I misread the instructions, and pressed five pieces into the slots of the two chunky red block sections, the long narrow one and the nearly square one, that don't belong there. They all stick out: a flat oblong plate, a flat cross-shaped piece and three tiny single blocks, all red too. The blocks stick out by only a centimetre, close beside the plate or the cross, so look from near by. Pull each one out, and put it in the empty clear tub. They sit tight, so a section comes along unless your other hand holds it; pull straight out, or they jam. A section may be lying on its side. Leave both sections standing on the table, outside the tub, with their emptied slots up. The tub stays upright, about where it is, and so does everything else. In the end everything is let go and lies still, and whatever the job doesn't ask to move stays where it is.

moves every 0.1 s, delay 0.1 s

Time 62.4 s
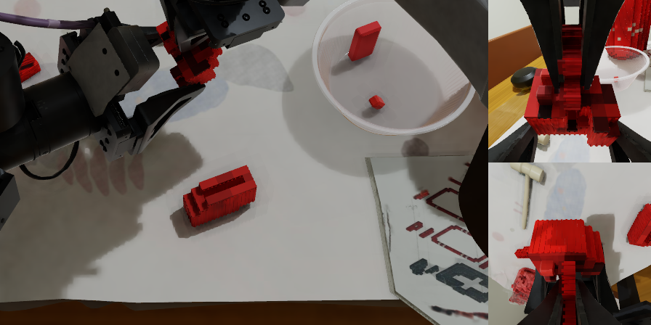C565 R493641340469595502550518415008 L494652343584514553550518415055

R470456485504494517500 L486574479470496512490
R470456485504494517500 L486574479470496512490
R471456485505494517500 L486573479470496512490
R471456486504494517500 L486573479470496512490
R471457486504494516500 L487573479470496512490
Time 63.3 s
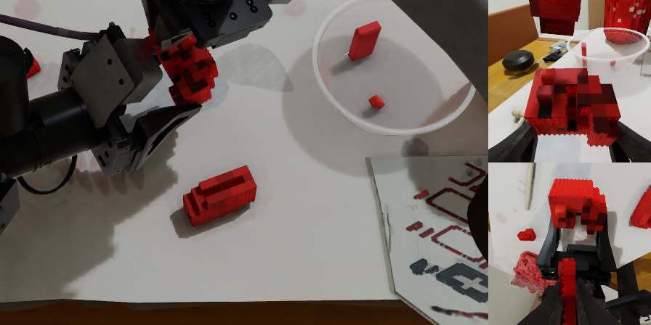C565 R489636337464593502551522417008 L493660342582523552551511414055

R484476498503497510500 L490546484481497508490
R484476498503497510500 L489546484481497508490
R484476498503497510500 L490546484481497508490
R484476498503497510500 L490546484481497508490
R484476498503497510500 L490546484481497508490
R485477498503498510500 L490546484481497508490
R485477498503498510500 L490546484481497508490
R485477498503497510500 L489547484481497508490
R485477498503497510500 L490545484481497507490
R485477498503497510500 L490545484481497507490
R485477498503497510500 L490545484481497507490
R485477498503497510500 L490545484482497508490
R485477498503498510500 L490545484482497508490
R485477498503497510500 L490545484482497508490
R485477498503497510500 L490545484481497507490
R485477498503497510500 L490545484481497507490
R485477498503497510500 L490545484481497507490
R484477498503497510500 L490545484482497508490
R500500500500500500500 L490545484482497508490
L490545484482497508490
L490545484481497507490
L492536487485498506490
R504506504501501497500 L497514493494500502490
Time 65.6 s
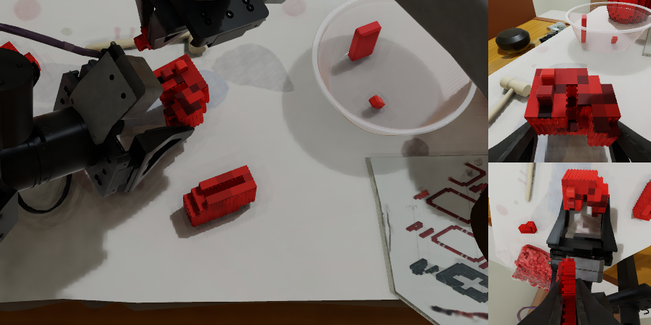C565 R487633336460592501551523417008 L491670339579536550553502415055

R508511506500502495500 L500500498
R508512506500502495500 L501497499
R508512506500502495500 L501497499
R518517513502503492500 L501497499
R546529528504505484500 L501497499
R586544545506506473500 L501497499
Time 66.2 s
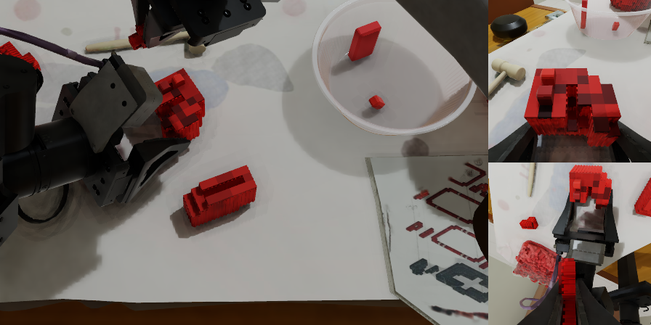C565 R487633336460591502552524418008 L490672338578539549554500416055

R625558553506507462500 L501497499
R605550539503505467500 L501497499
R609548527500501464500 L501497499
R601543515497498465500 L501497499
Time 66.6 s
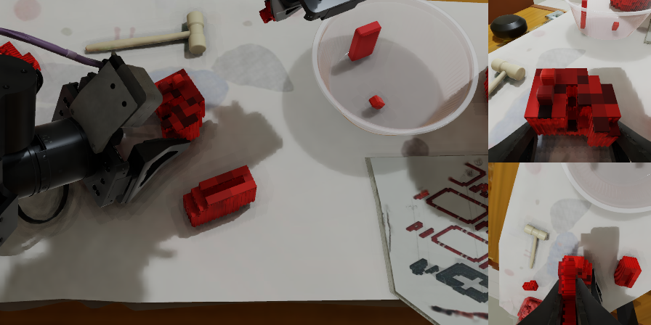C565 R516642350482598510548518414008 L490672338578539549554500416055

R591542506494497468500 L500497500
R568533502494498475500 L500498500
R541524499495498482500
R522521495494497487500
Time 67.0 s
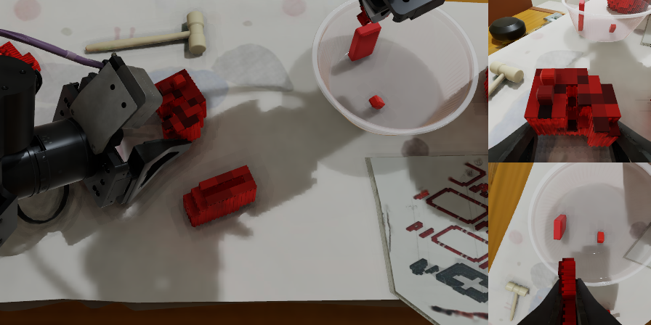C565 R537648354501599511550509414008 L490672338579538549553500415055

R516521493494498489500
R515521493494499490500
R515521493493499490500
R515521493493499491500
